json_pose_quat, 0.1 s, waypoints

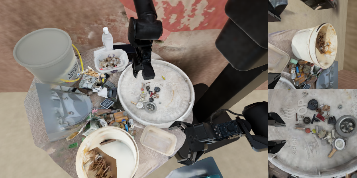R 311 -195 83, 6 -3 -100, 99 -12 6, 33. L 350 210 179, 79 -17 -59, -18 -98 4, 107. Camera 518 268 780, -18 -48 -86, -94 35 0
{"right": {"position": [0.311, -0.195, 0.083], "rotation": [0.028, 0.749, 0.662, 0.013], "gripper": 0.033}, "left": {"position": [0.350, 0.210, 0.179], "rotation": [0.057, 0.888, -0.074, 0.451], "gripper": 0.107}}

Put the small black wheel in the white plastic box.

{"right": {"position": [0.292, -0.163, 0.069], "rotation": [0.029, 0.736, 0.676, 0.019]}}
